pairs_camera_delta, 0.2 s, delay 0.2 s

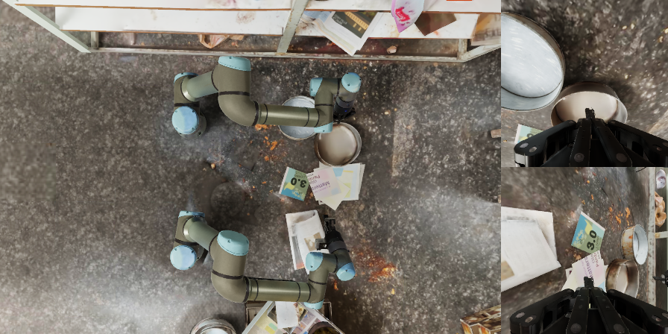R 347 232 1853, -12 -63 77, 2 -78 -63, 1. L 408 -214 1864, 5 39 92, 99 -13 0, 0. Camera 1995, 3 3 -100

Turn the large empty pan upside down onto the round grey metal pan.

R: position x=+68 y=-119 z=+48 rotation rx=+4.9 ry=-27.4 rz=+26.7 grip=-1 | L: position x=+6 y=-20 z=+32 rotation rx=-8.2 ry=+22.6 rz=+37.6
